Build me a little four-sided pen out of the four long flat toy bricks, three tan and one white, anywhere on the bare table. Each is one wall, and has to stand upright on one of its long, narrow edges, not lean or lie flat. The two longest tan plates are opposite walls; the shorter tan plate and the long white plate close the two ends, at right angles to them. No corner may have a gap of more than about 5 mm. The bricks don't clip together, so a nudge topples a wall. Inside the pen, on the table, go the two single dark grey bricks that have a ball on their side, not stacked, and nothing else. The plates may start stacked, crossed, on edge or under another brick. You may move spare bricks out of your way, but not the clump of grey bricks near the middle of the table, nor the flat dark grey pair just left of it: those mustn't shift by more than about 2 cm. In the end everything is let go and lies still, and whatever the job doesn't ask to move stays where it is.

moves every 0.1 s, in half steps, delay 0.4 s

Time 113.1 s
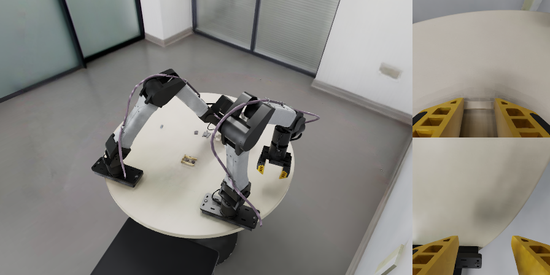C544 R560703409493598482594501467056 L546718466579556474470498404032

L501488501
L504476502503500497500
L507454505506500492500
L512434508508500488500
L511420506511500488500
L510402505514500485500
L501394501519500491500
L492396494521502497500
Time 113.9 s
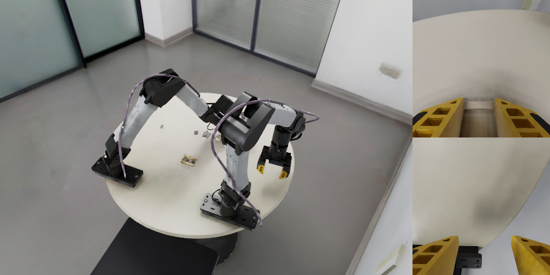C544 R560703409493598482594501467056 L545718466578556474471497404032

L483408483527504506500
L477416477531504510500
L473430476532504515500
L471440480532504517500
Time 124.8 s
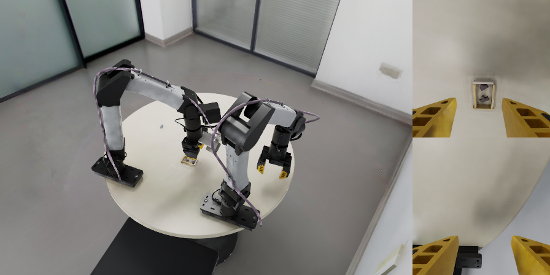C544 R560703409493598482594501466056 L492704437509600502462505408049

hold
hold
hold
hold
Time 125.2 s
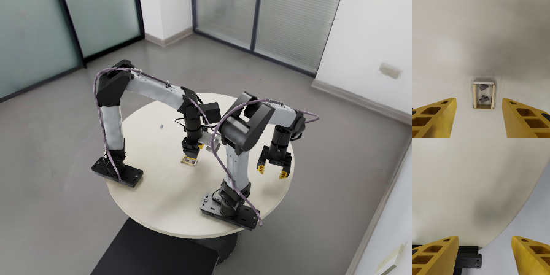C544 R560703409493598482594501466056 L492704437509600502462505408049

hold
hold
hold
hold
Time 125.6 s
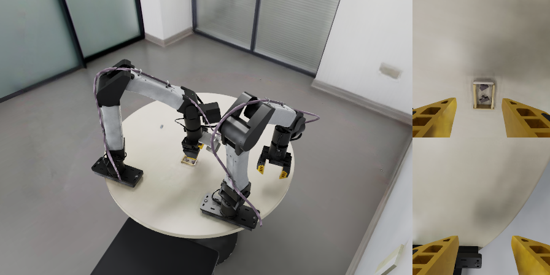C544 R560703409493598482594501466056 L492704437509600502462505408049

done
